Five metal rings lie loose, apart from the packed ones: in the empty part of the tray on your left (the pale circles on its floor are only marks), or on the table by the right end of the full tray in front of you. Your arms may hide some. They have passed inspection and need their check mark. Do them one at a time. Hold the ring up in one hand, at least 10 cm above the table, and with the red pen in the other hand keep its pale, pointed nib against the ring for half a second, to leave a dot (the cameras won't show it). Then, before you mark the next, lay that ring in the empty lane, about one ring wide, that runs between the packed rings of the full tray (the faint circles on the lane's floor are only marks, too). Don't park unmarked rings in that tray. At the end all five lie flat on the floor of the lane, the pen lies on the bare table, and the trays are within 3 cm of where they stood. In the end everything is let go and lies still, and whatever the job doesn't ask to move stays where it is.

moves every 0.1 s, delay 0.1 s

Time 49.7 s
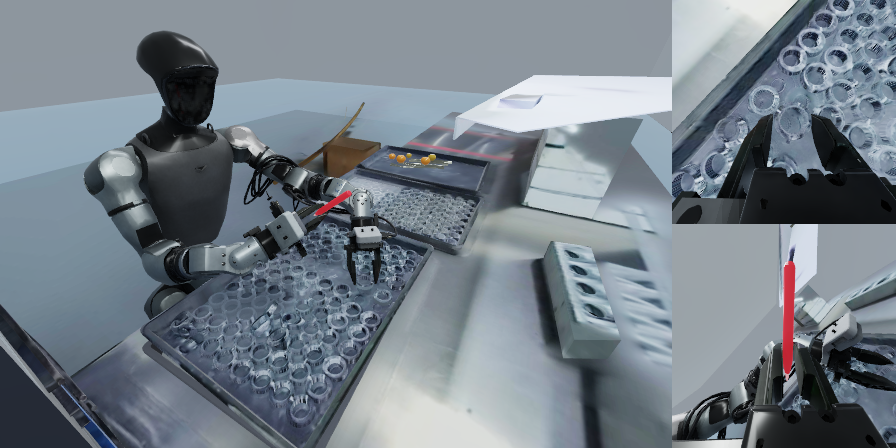C532 R496568375580473554553574459011e417590361 L515614370504578438400498492040e477577426

L502512502
L501508502
L501505502
L501503502
L501503502
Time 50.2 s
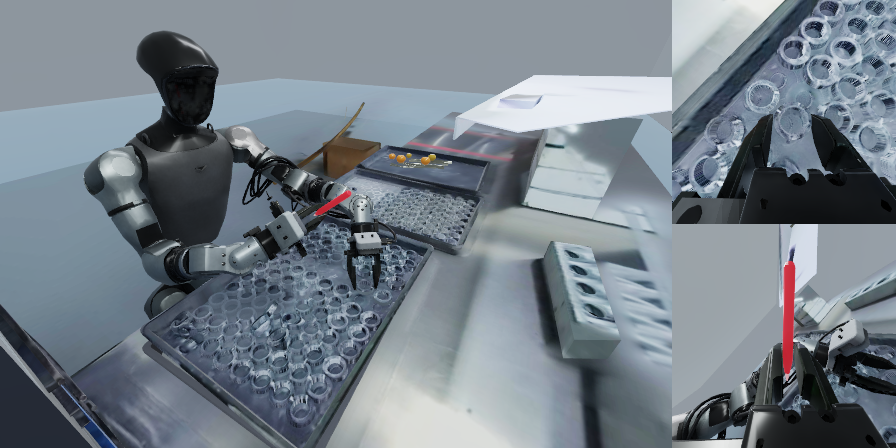C532 R496568375580473554553574459011e417590361 L515617370504578438400498492040e476578425

L501503502
L501502502
L501502502
L501502502
L500502502
L501502502
L501502502
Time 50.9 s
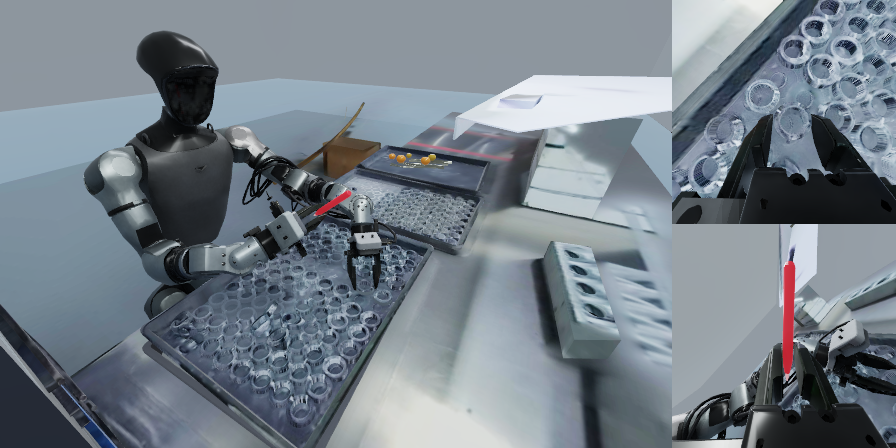C532 R496568375580473554553574459011e417590361 L515617370504578438400498492040e476578425

L501502502
hold
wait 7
L500501500500500500514
L500501500500500500507
L500500500500500500506
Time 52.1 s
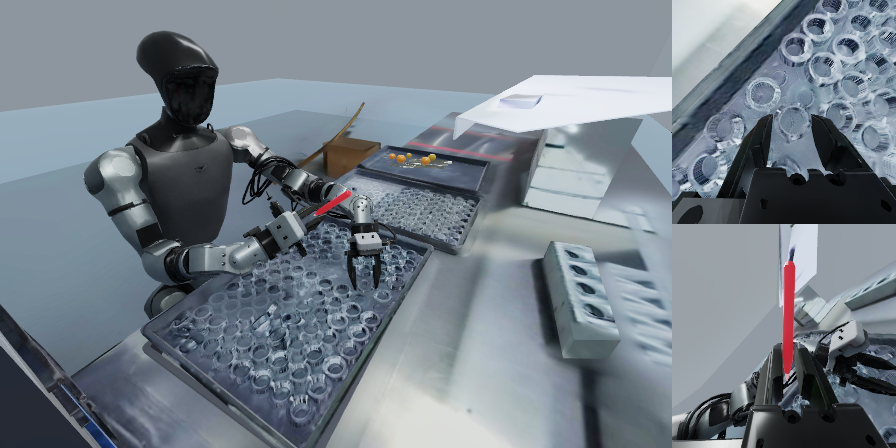C532 R496568375580473554553574459011e417590361 L515617370504578438400498491044e476578425

hold
hold
hold
L500496500
L500492500
L500481501
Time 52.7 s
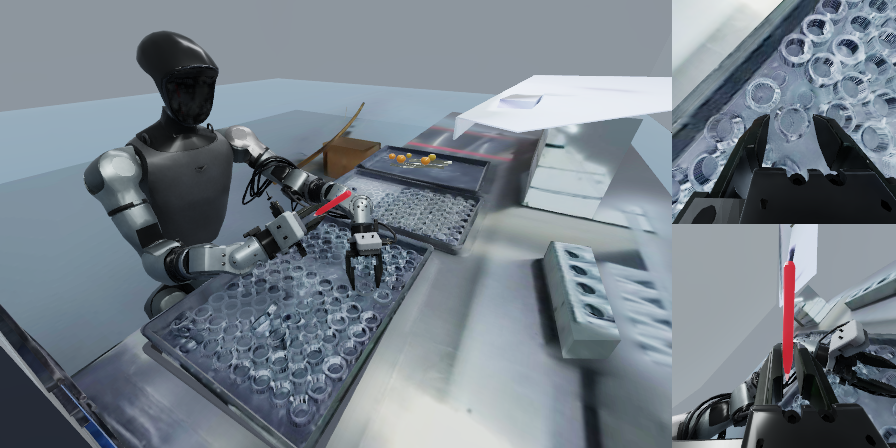C532 R496568375580473554553574459011e417590361 L515617370504578438400498491048e476578426

L501472502
L501471525496495505500
L499476548492490510500
L499480566488485513500
L496477565484485514500
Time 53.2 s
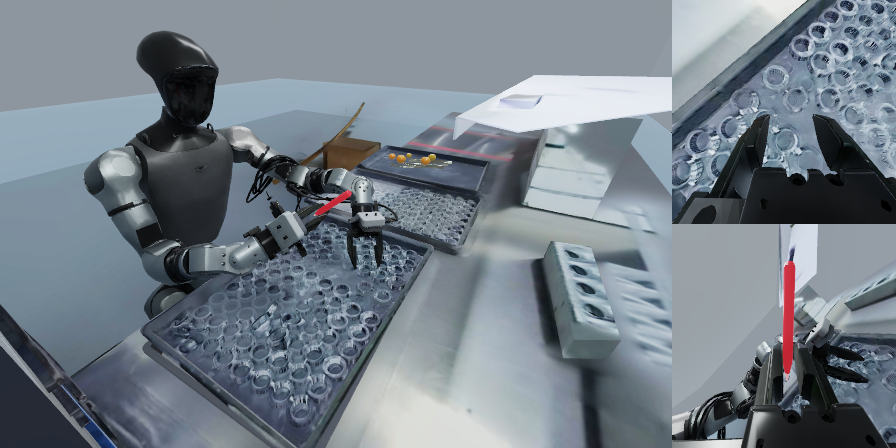C532 R496568375580473554553574459011e417590361 L516609383505577436402491482048e477578435

L497478567483485514500
L499478569483484514500
L499481570486483511500
L499485571489481509500
L499489573494478505500
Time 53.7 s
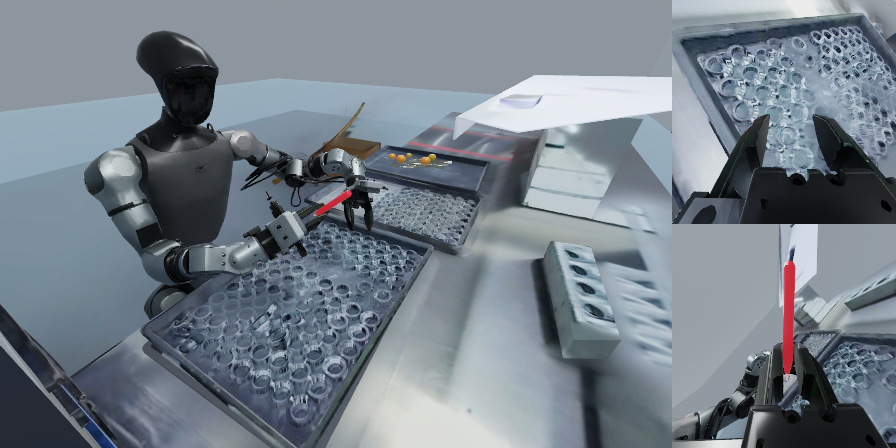C532 R496568375580473554553574459011e417590361 L515604415509565425414467461048e470581458

L499492574498476502500
L498497575503474499500e469495533
L498499576508472497500e469495529
L498501576511471496500
L498502576512471495500
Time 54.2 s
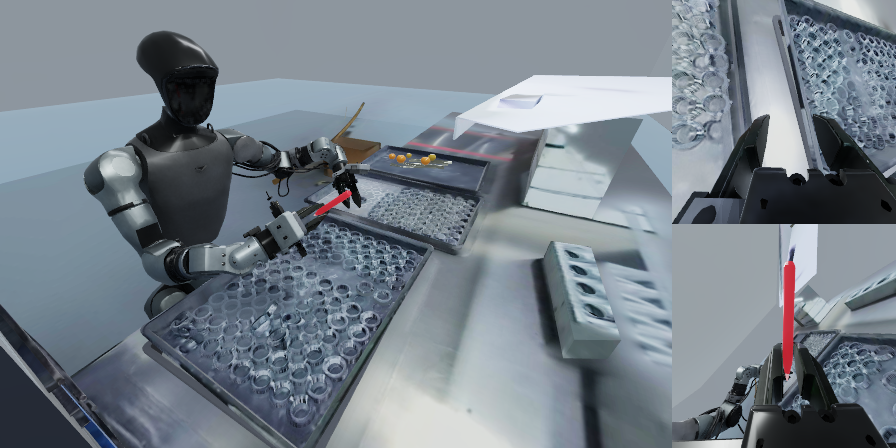C532 R496568375580473554553574459011e417590361 L513606448534570437437467430048e457581472

L496507579513470496500
L496508582515470497500
L495508583515470497500
L493510585515470498500
L492512576514473499500
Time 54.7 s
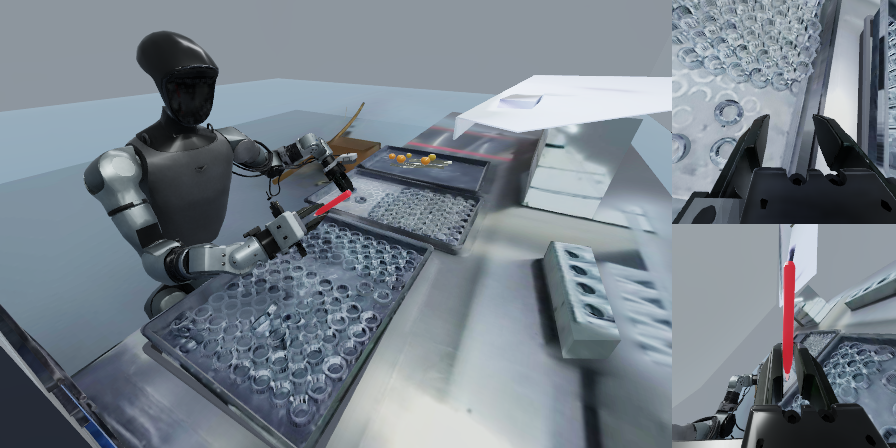C532 R496568375580473554553574459011e417590361 L512610483560576475476486404048e448582476

L492512568513476499500
L493515545509484500500
L494516527506491500500
L495510513503497501500
L496504509503499501500
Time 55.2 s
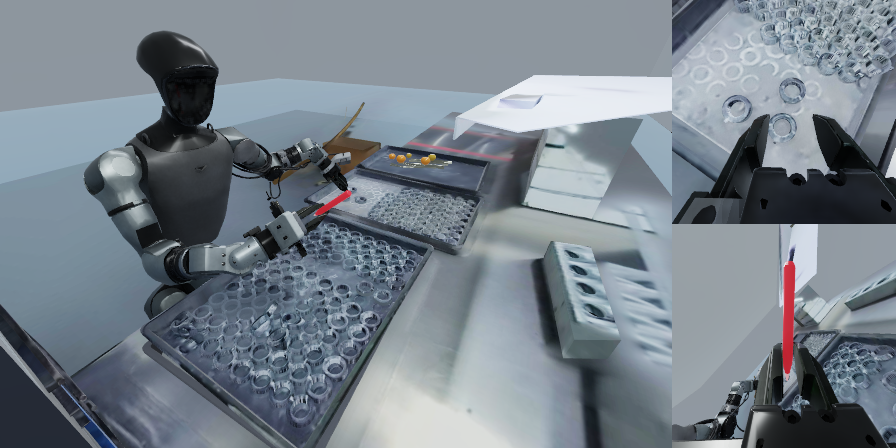C532 R496568375580473554553574459011e417590361 L511616499564576495498496400048e447584475

L497500507
L497498506
L497498506
L497498505
L497499505
L497499506
L496499506
L496499505
L497498505
L497499505
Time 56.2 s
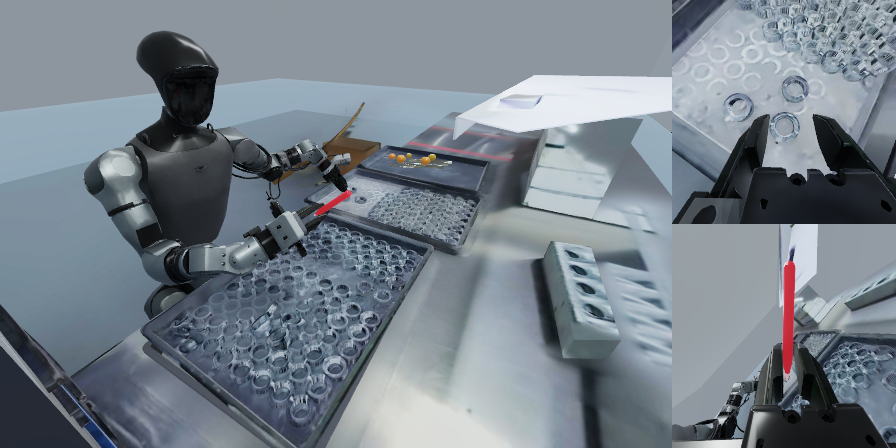C532 R496568375580473554553574459011e417590361 L511617500564576496498497400048e447584475

L496499506
L496499506
L496503506502500502512
L496506506502500502512
L495514507502500502508
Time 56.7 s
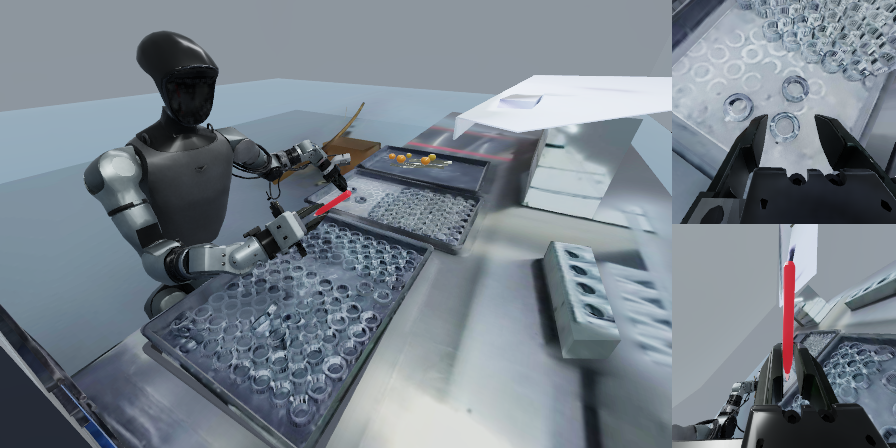C532 R496568375580473554553574459011e417590361 L511617500564576496498497400055e447584474

L495520508
L494521507
L495517507
L496512506
L496509506
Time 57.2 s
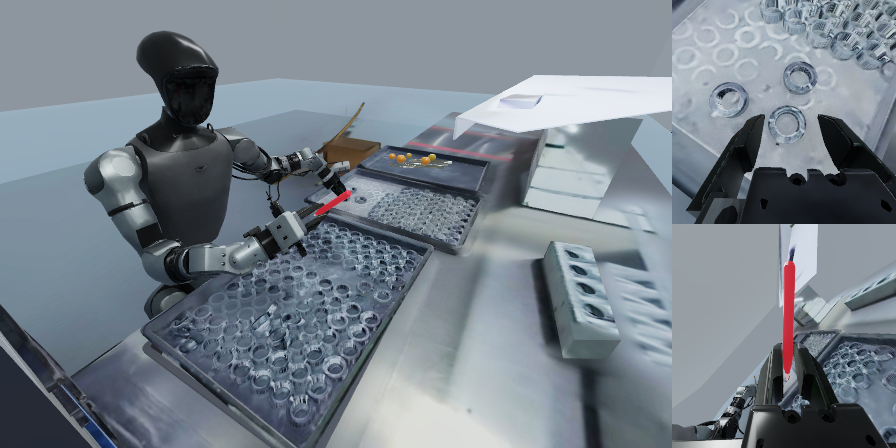C532 R496568375580473554553574459011e417590361 L511625500564577496498496400059e447586473

L496506505
L496503505
L496501505
L496500505
L496500505
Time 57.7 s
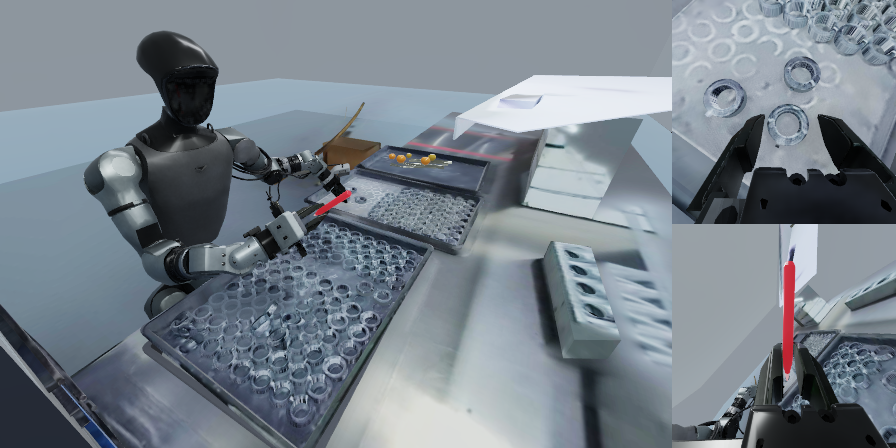C532 R496568375580473554553574459011e417590361 L511627500564577496498497400059e447587473

L495500505
L496500506
L496500506
L496500506
L495500505
L495500505
L496500504
L497500504
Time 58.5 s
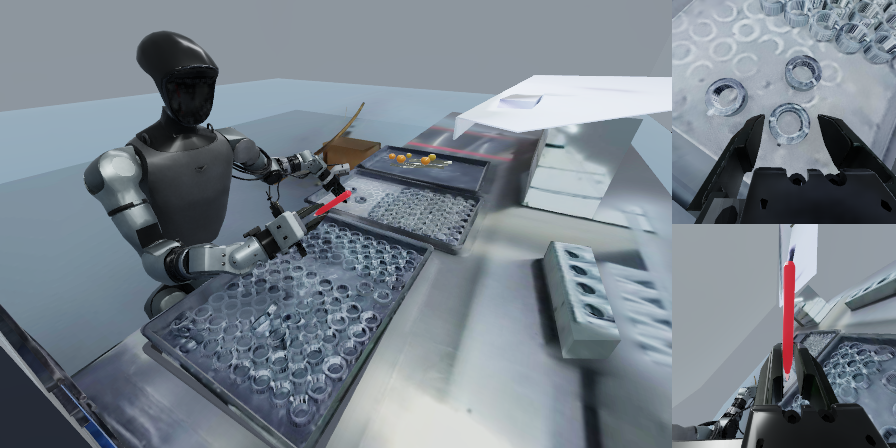C532 R496568375580473554553574459011e417590361 L510627501564577496498497400059e447586473

L497500504
L497500504
L497500504
L497500504
L497500503
L498500502
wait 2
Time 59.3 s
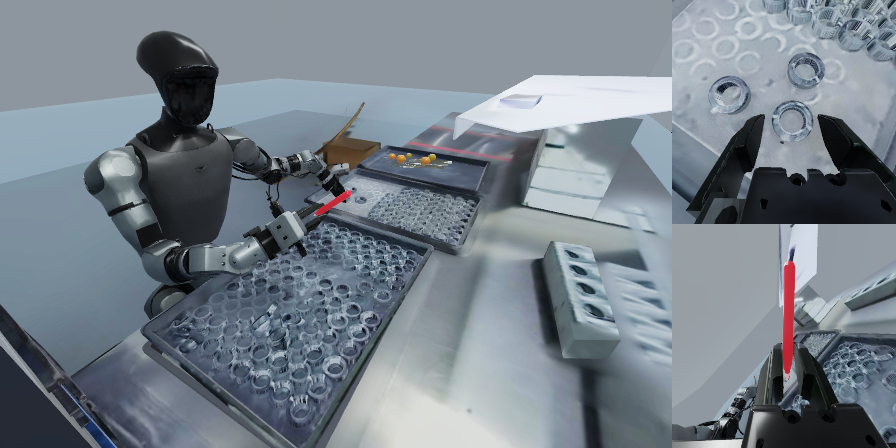C532 R496568375580473554553574459011e417590361 L510627501563577497498498400059e447586473

hold
L499500501500500500460
L500500500500500500460
L500499500500500499460
L500499500500500499460
L500500499500500500460
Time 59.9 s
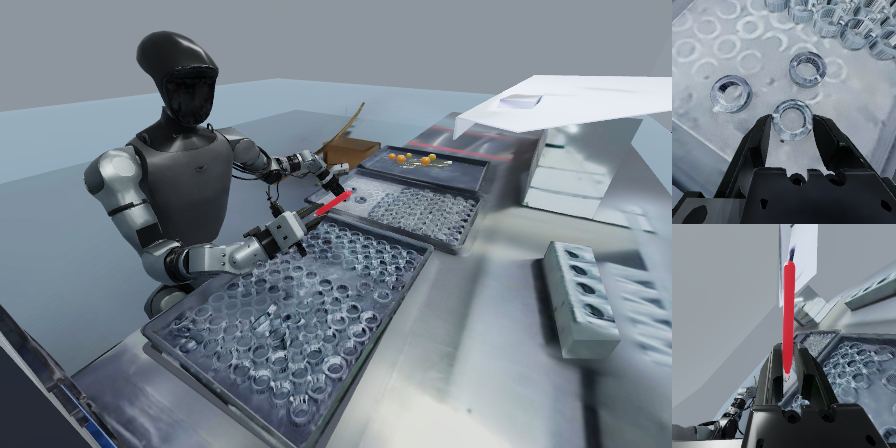C532 R496568375580473554553574459011e417590361 L509627502563578498498499400043e447586473

L501500499500500500460
hold
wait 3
L501494499
L501489499
L500474495499502498490
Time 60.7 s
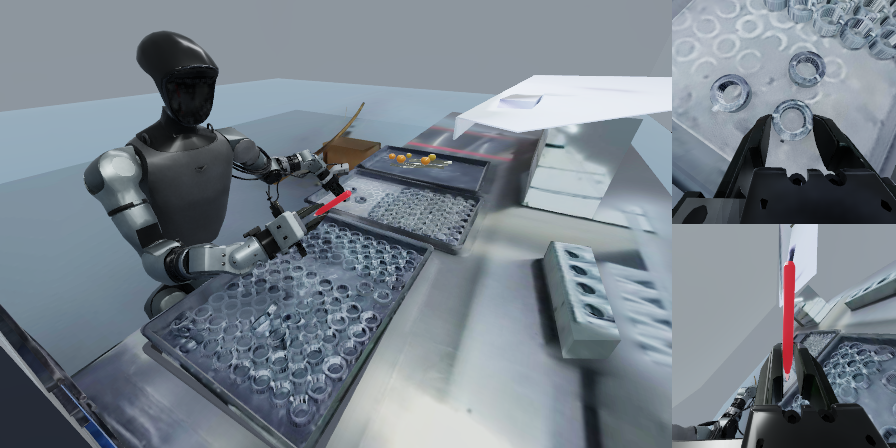C532 R496568375580473554553574459011e417590361 L509626502562578498499499400043e446586473

L501461491499504496490
L499460467497513492490
L498464443495521488490
L496468427494527485490
L494470423494528484490
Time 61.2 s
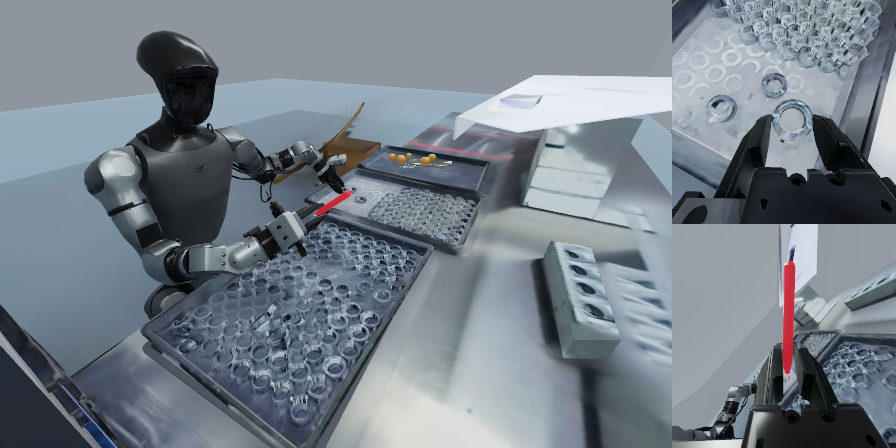C532 R496568375580473554553574459011e417590361 L507614490567573485482496402043e440587474

L493471423494529484490
L491472423494530484490
L491472424495530484490
L490474423494530485490
L490473422494530485490
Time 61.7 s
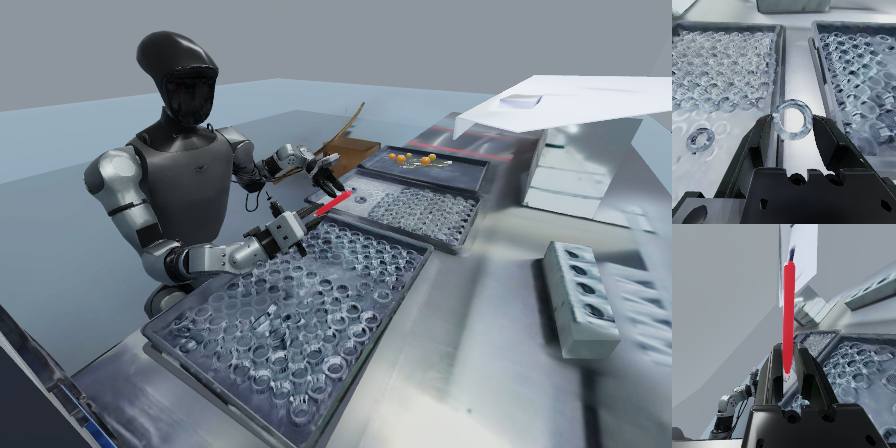C532 R496568375580473554553574459011e417590361 L504603458568555451443497418043e433593469

L488474422494530486490
L487475423494530486490
L486476423494529486490
L486476423493529486490
L485476423493530486490
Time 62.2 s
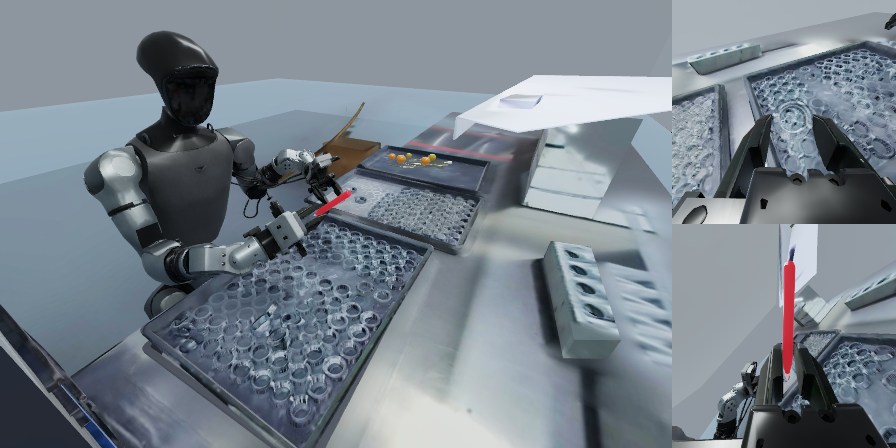C532 R496568375580473554553574459011e417590361 L499593425549538422414508449043e438596464

L486477425494530487490
L486478425495529487490
L487482433495526489490
L488485441496523490490
L492491461497515493490
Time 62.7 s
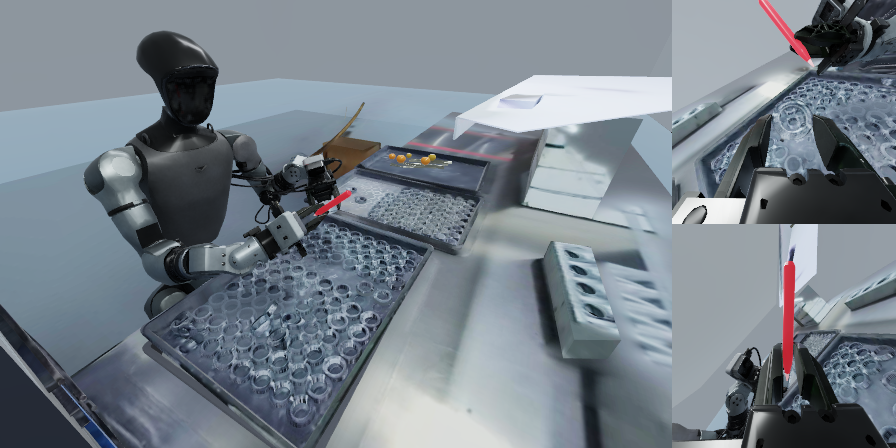C532 R496568375580473554553574459011e417590361 L494582394517523404404523488043e452597456

L495495477499509496490
L498498490499504498490
L499497495
L500496497
L499496498
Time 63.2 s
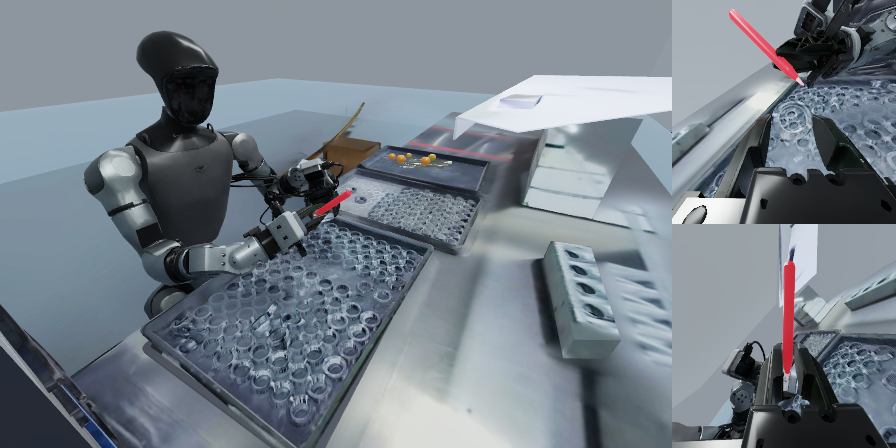C532 R496568375580473554553574459011e417590361 L492581386508522403404527498043e457596452

L500496498
L500496498
L500496498
L500496498
L500495498
L500496499
L499496499
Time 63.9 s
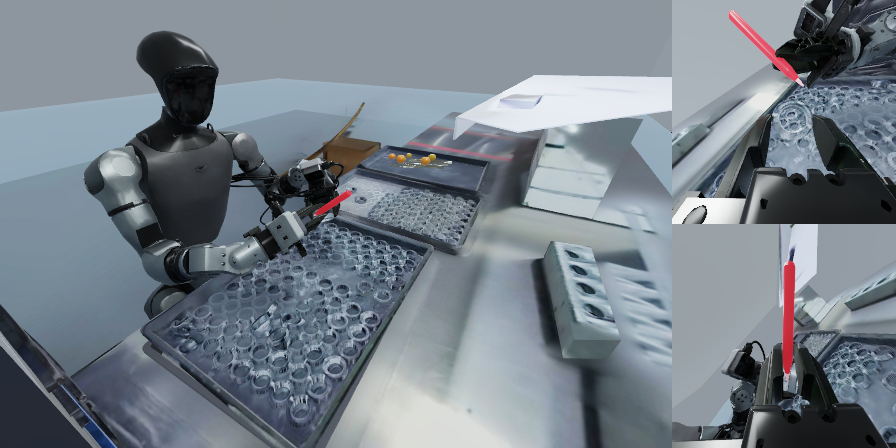C532 R496568375580473554553574459011e417590361 L492581386508521403404528498043e457596452

L499497499
L499497499
L500497499
L500497499
L500497499
L500497499
L499497499
L499497499
L500498499
L500498499
L500498499
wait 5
L499497497
L499494493
L498493490
L496494490
L496496492
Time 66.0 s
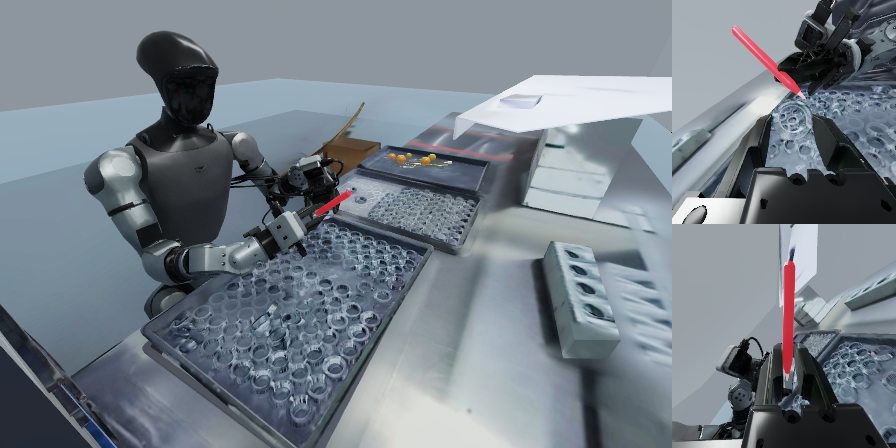C532 R496568375580473554553574459011e417590361 L492578383508519402404529498043e459596450

L496497493
L498499495
L498499497
R499501502 L498499498
R499501502 L498499498
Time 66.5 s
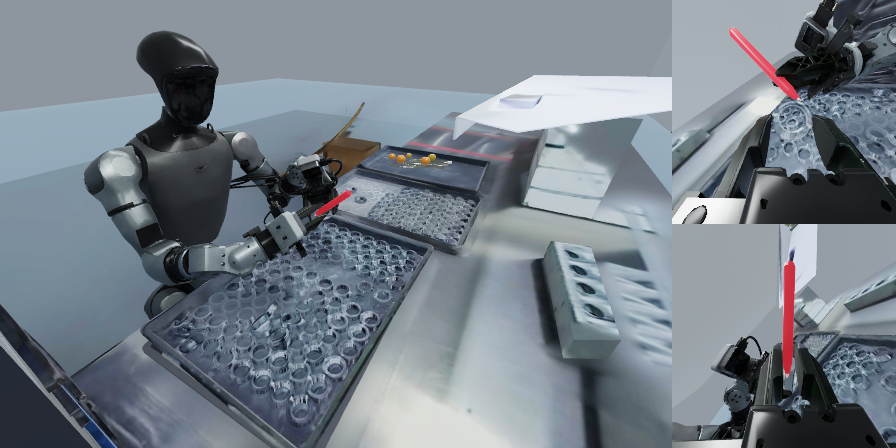C532 R496568374580473554553574459011e417590361 L492578381508520402404528498043e460595449

R499501502 L498499498
R499501502 L498499499
R500501502 L498498499
L498498499
L498498499
L498498499
L498498499
L498498499
L498498499
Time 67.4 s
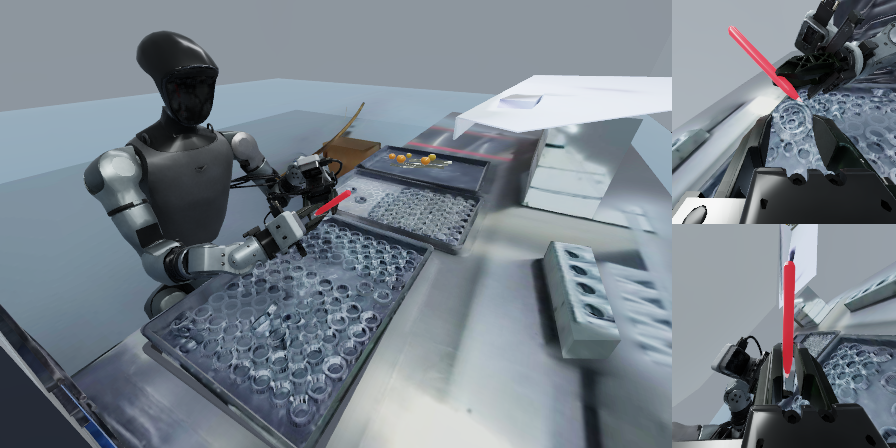C532 R496568374580473554553574459011e417590361 L492578381508521403404527498043e460595449

L498498499
L498498499
L499498499
L499498499
L499498499
L499498499
L500501503
L502504507
L512524507511502503490
R500499498 L521543505523504507490
R500497497 L528561499535505512490
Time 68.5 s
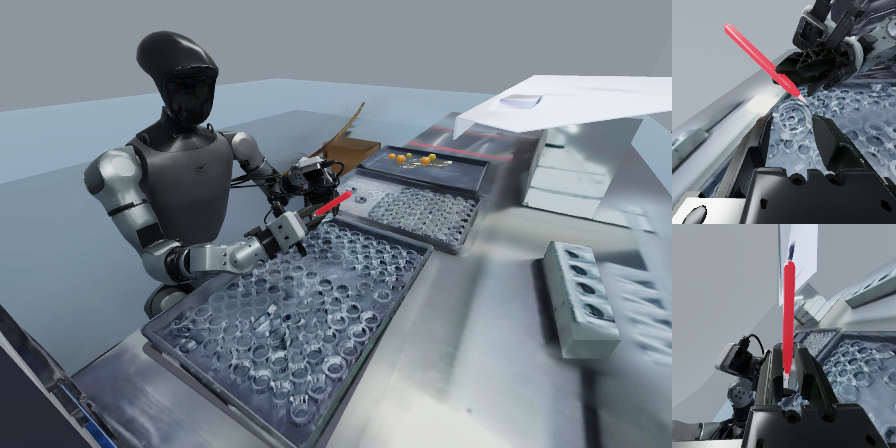C532 R496569376579474555553575460011e417590362 L493581383505526404404528502043e461594449

R500497497 L529569495541505515490
R500497497 L528569495541505515490
R499497497 L525567498539504514490
R499497497 L518552503529502510490
R499498497 L512539506521500507490
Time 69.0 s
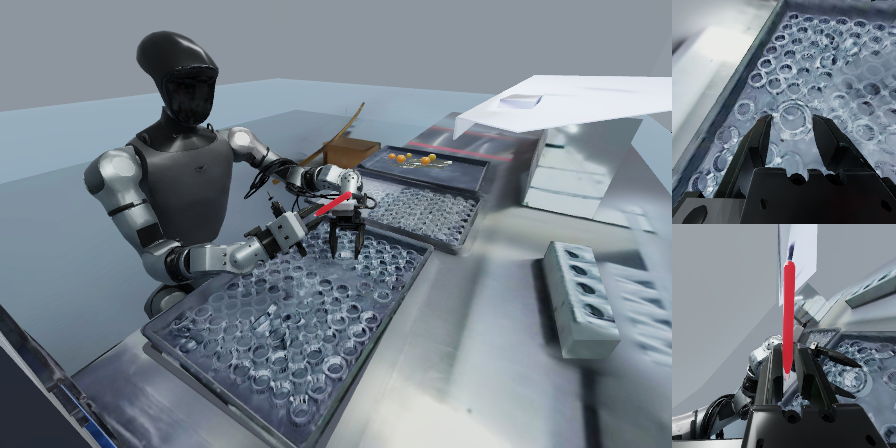C532 R496569375579474555552575460011e417590362 L505606378487573433403504522043e476581440

R500498498 L506522506511500504490
R500498498 L504510504505499502490
R500498498 L503503503
R500498498 L502500502
R499498498 L502499502
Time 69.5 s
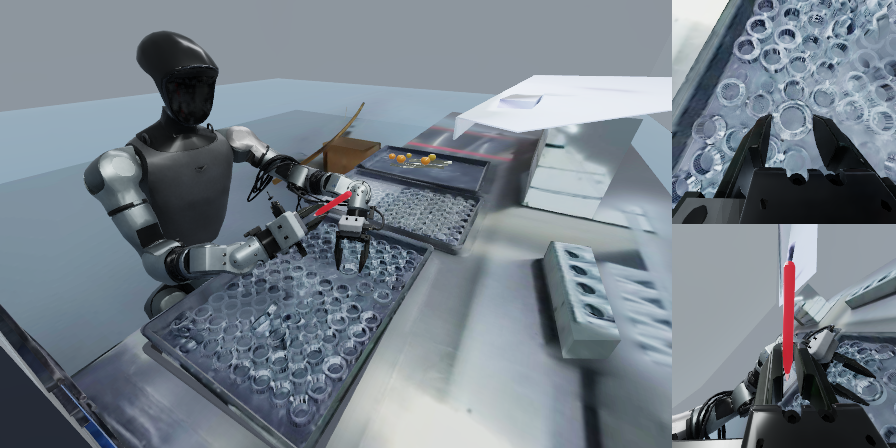C532 R496568375580474555553575460011e417590362 L506612379484579440403498523043e478578435

R499498498 L502499501
R500498498 L502499501
R500498498 L502499502
R500498498 L502499502
R500498498 L502499501
R499498498 L503500502
R499498498 L503500502
R500498498 L503500502
R500498499 L502499501
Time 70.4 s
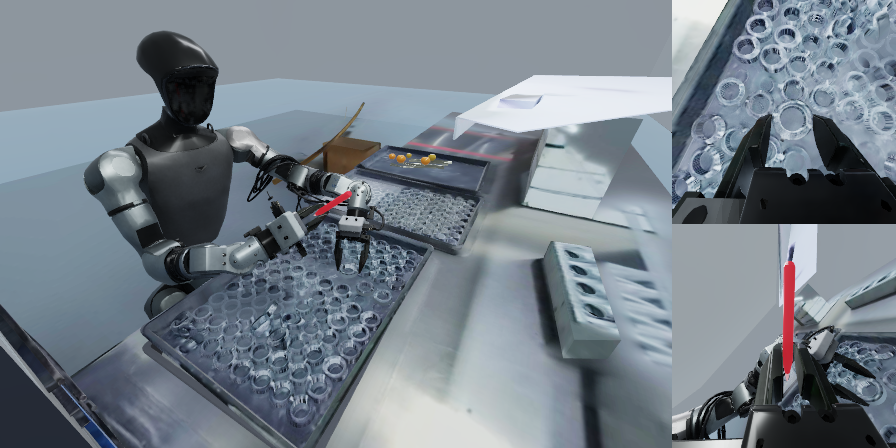C532 R496568375580474554553575460011e417590362 L506612379484579440403498523043e478579435

R499499499 L502499501
R499499499 L501503502
R500498499 L501508502
R500498499 L501511502
R500498499 L502512501
R499498499 L503512502
R499498499 L503510501
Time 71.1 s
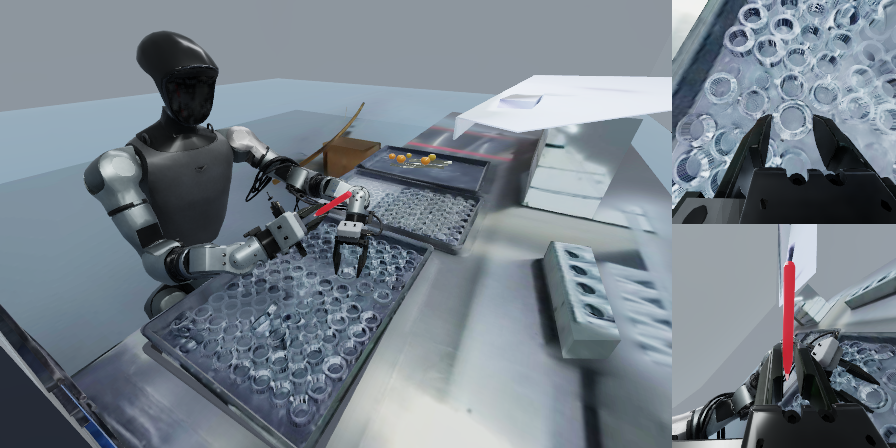C532 R496568375580474554552575460011e417590362 L505616379483579441403497524043e477580435

R500498499 L504506502
R500498499 L503503502
R500498499 L503501502
R500498499 L503500502
R500499499 L503500501
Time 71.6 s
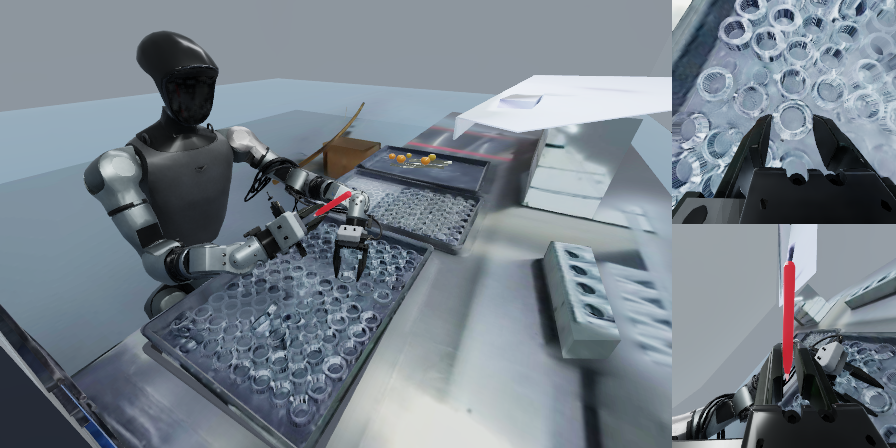C532 R496568375580474554553575459011e417590362 L505618379484579441403498524043e476581435

R500499499 L503500501
R500499499 L503500501
L503499501
L503499501
L503499501
L502499501
L502499501
L502499501
L502499501
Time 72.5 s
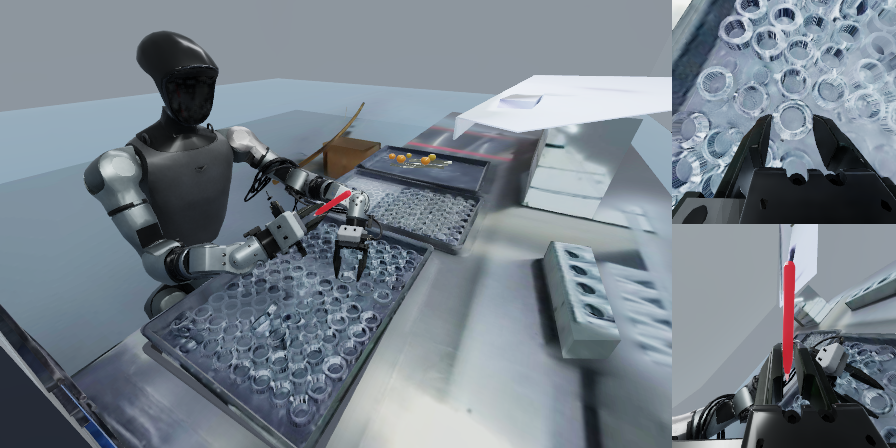C532 R496568375580473554553574459011e417590362 L505618379484579441403498523043e476581435

L502499501
L502499501500499499514
L502499501500499500507
L502500502500499500506
L502500502
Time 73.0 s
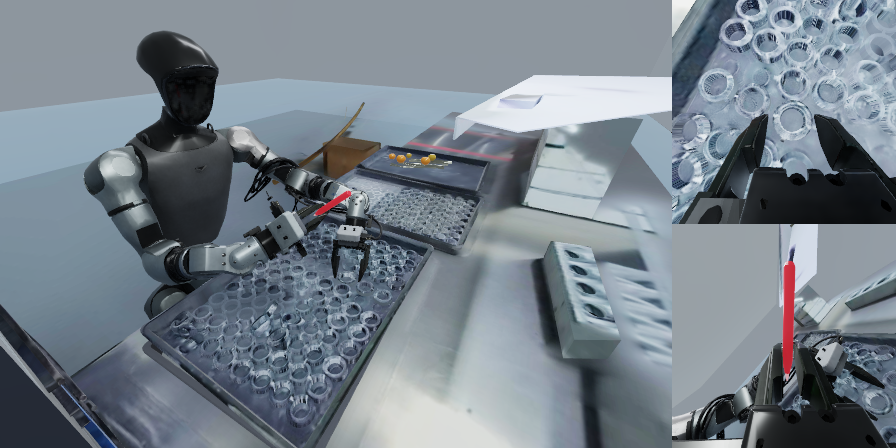C532 R496568375580473554553574459011e417590361 L505618379484579440403498523051e476581435

L502500502
L502500502
L502495502
L502491502
L503480502
L503471502
L507471523500491502500
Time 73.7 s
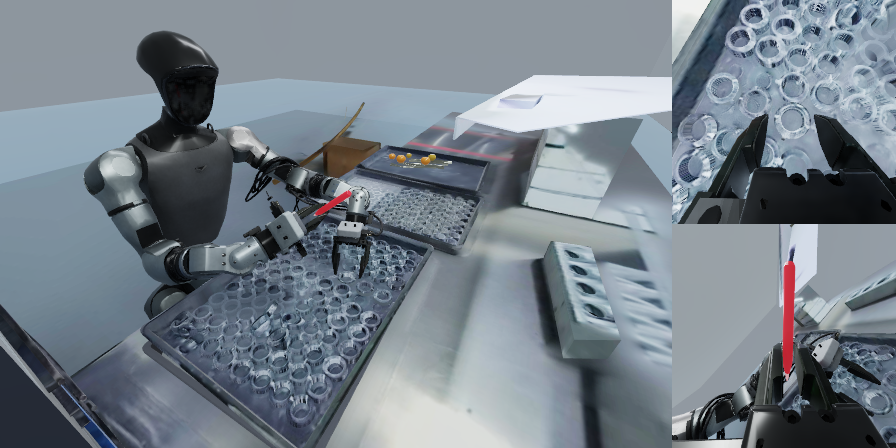C532 R496568375580473554553574459011e417590361 L506614379484579440403498523051e477580437

L512476545498483505500
L515482563496476507500
L516482566494473508500e489494552
L518483570494472508500e486490549
L520482571493471507500
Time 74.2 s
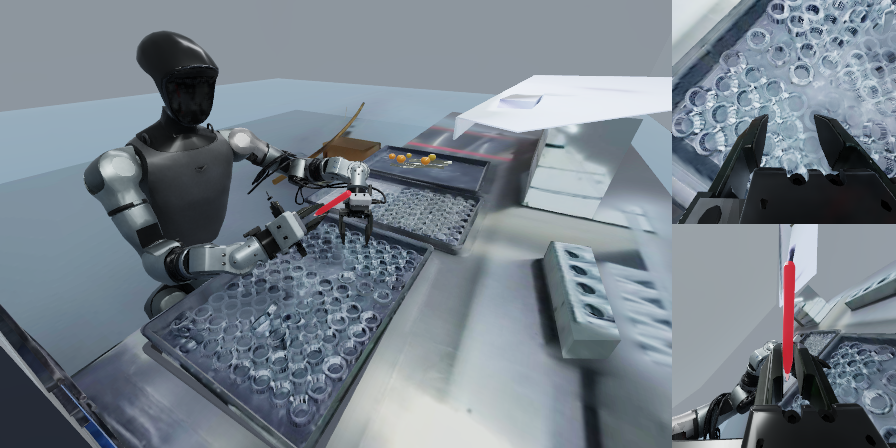C532 R496568375580473554553574459011e417590361 L512607402497578438401491494051e475578452

L517487570493470506500
L520487574495468504500
L518492576497465502500
L517495578499463500500
L513499579501461498500
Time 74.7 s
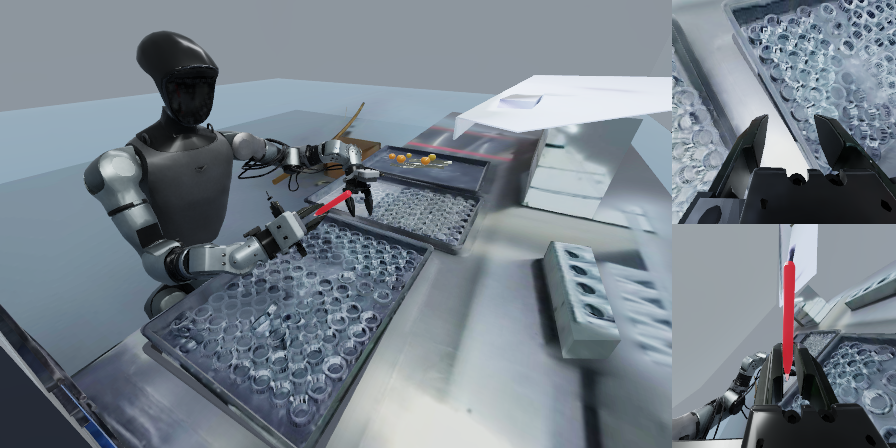C532 R496568375580473554553574459011e417590361 L518605435520576438415482451051e466576467

L512501580503460497500
L510506582506459496500
L508508584507458496500
L505511587508457497500
L504511588508457498500
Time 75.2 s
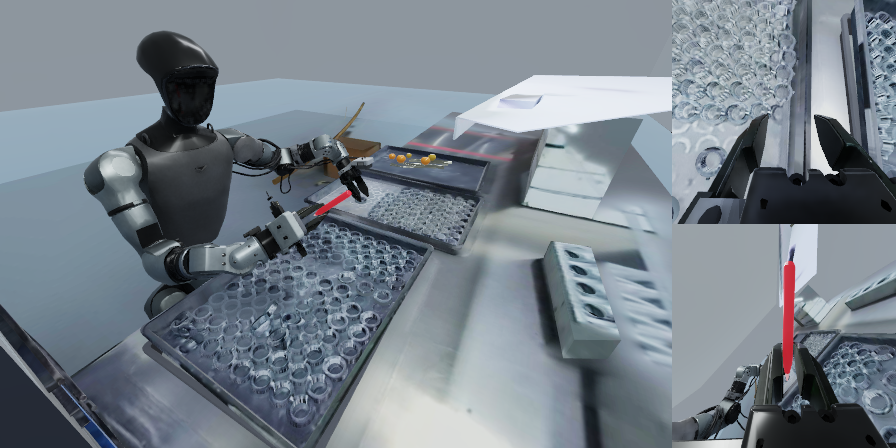C532 R496568375580473554553574459011e417590361 L523609467553577464456489411051e458579473

L502512581508462499500
L499514572507466500500
L497517548505478501500
L496518528504488501500
L496511515504496501500
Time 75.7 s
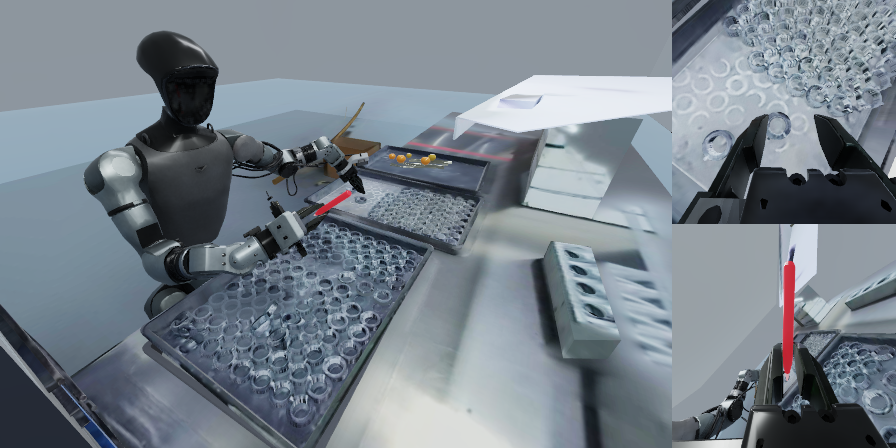C532 R496568375580473554553574459011e417590361 L526616494564577499503496400051e460580471

L496505509503498501500
L497499507503499501500
L497499506
L497499506
L497500506
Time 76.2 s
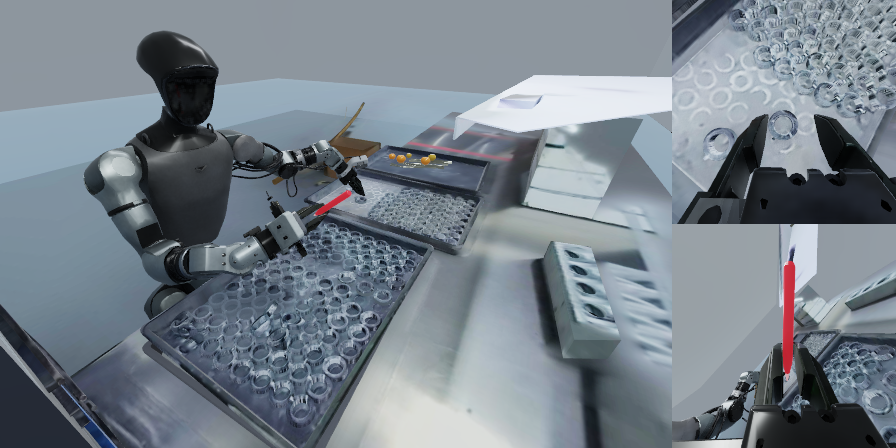C532 R496568375580473554553574459011e417590361 L525617495564577500504497400051e460581470

L497500506
L497499506
L497499505
L497499505
L497499505
L496499506
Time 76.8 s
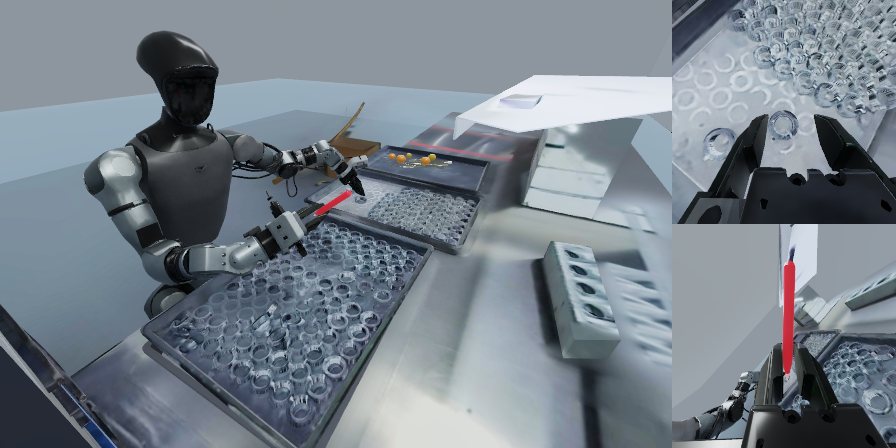C532 R496568375580473554553574459011e417590361 L525617495564577500504497400051e460581470

L497499506
L497503506502499502509
L496507507502499502509
L497513508502500501506
L496519509
L496520508
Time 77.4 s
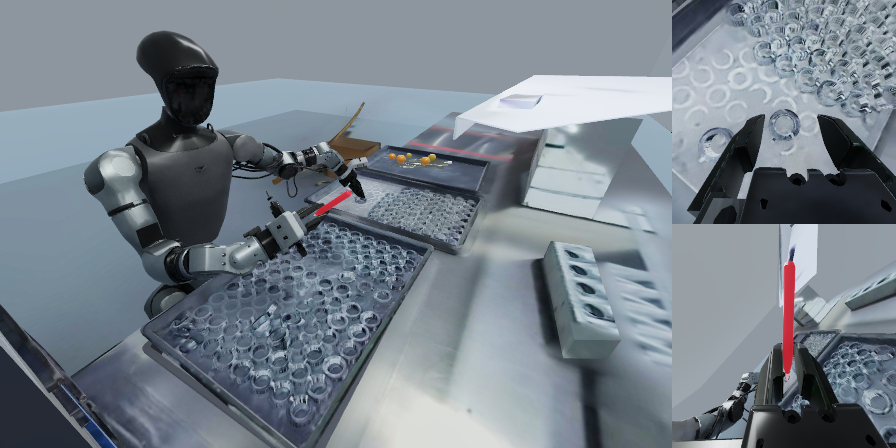C532 R496568375580473554553574459011e417590361 L525620495564576500504496400059e460581470

L496517507503500502500
L497513506503500502500
L496511506503499502500
L496506506503499502500
L496502506503500502500
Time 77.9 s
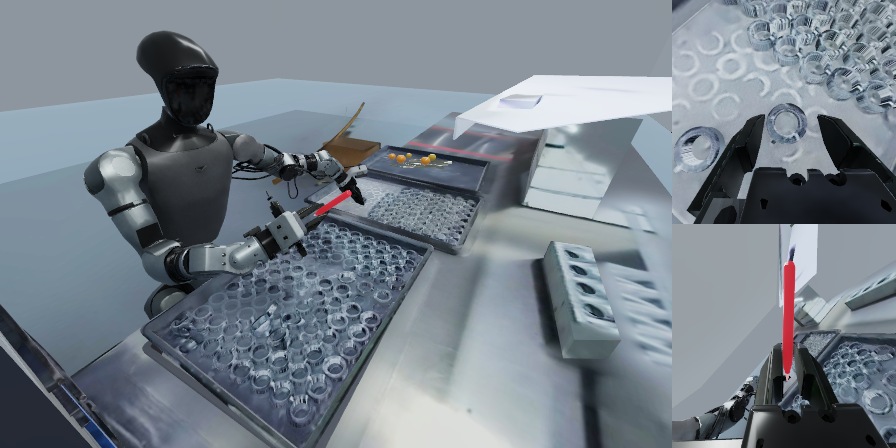C532 R496568375580473554553574459011e417590361 L525626496564576500504496400059e461582469

L496501506
L496501506
L496501506
L495501506
L495500506
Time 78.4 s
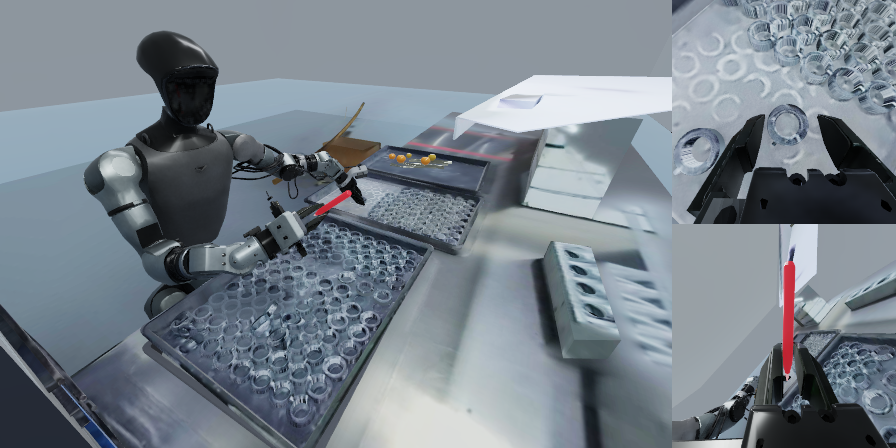C532 R496568375580473554553574459011e417590361 L526627496565576500504497400059e461582469

L495500506
L495501506
L495501506
L495500506
L495501506
L495500506
L495500506502499502460
L495500506502499502460
L496500506502500502460
L496500506502500502460
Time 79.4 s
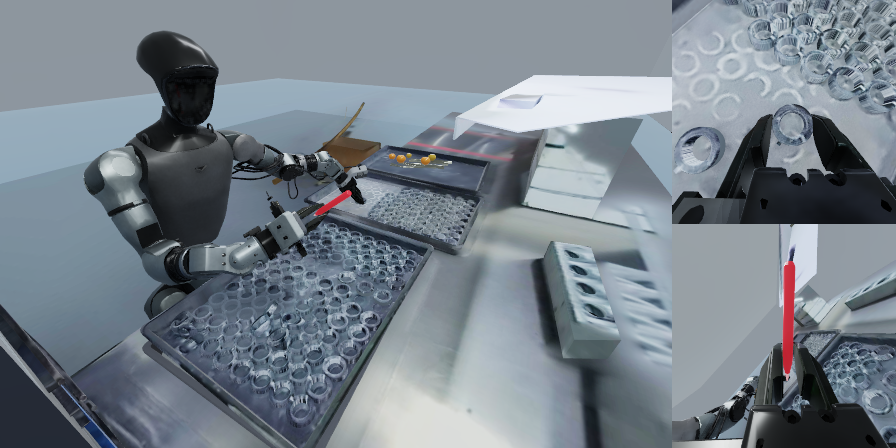C532 R496568375580473554553574459011e417590361 L526627496564577500504497400041e461582469

L496501506502500502460
L496501506502500502460
L495500505
L495501505
L495500505
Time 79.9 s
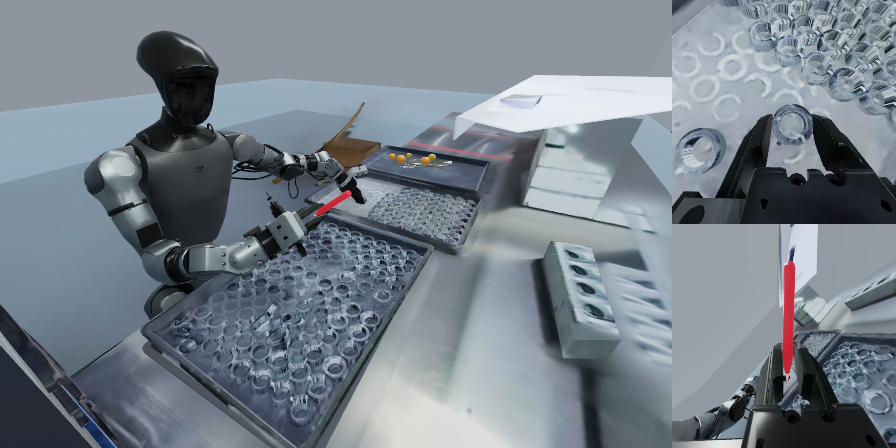C532 R496568375580473554553574459011e417590361 L526627496565576500504497400042e461581469

L496500505
L496495505
L496490505
L495475501502501501490
L495462496501503499490
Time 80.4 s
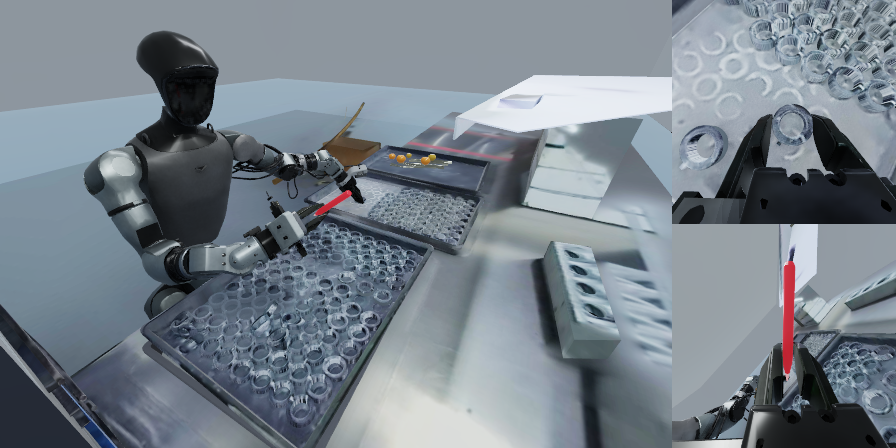C532 R496568375580473554553574459011e417590361 L525625496563577501504498400042e460582469

L491460471499513493490
L486466447496522489490
L483469432495528486490
L485465429496529484490
L483467428496530484490
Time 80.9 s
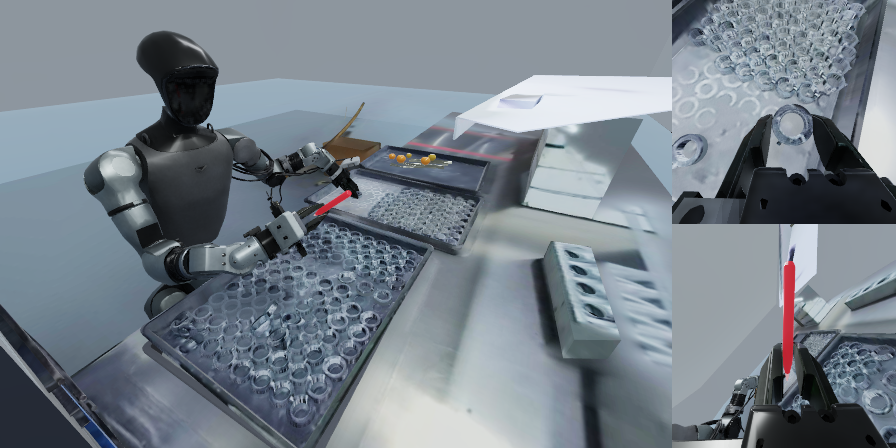C532 R496568375580473554553574459011e417590361 L519613479570569481479494402042e449588470

L481469429496530485490
L480471429497530485490
L479473428497531485490
L478475428496531486490
L477476428496531486490
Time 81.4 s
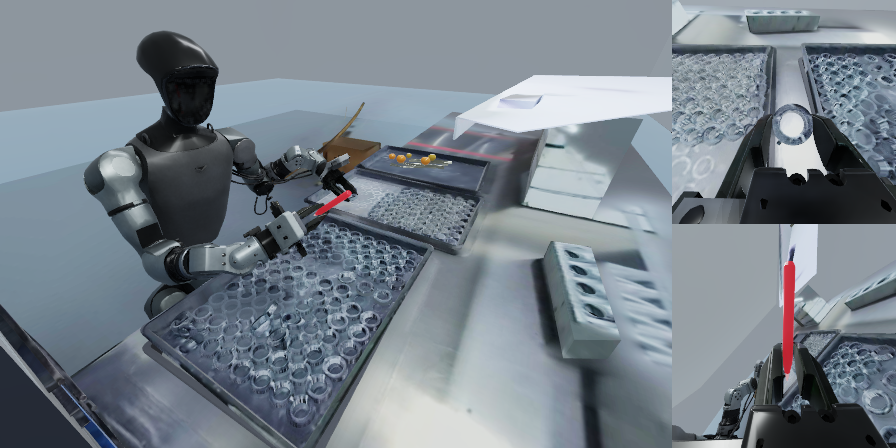C532 R496568375580473554553574459011e417590361 L512600448568549445439497421042e441594467

L476478428496530487490
L475478427496531486490
L475480428496531487490
L475481429496531487490
L474482429497530488490
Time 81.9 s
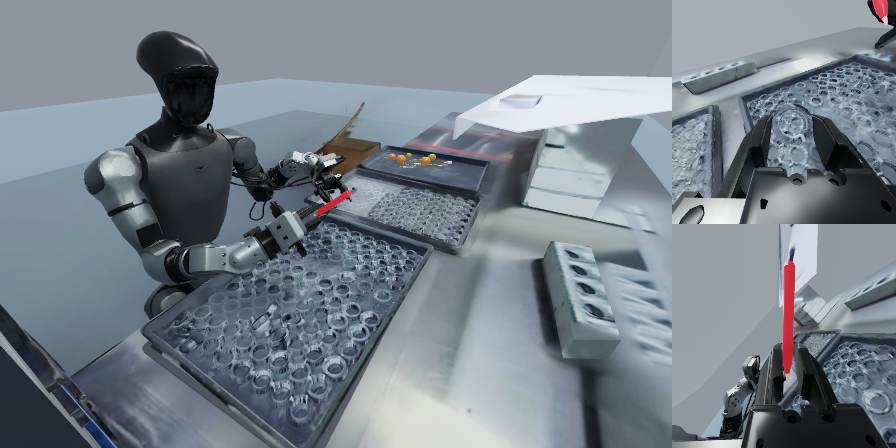C532 R496568375580473554553574459011e417590361 L503589416546530416411510455042e444597461

L474482429497530487490
L476486437498527489490
L480490445499524490490
L486498464501515494490
L491502479502509497490
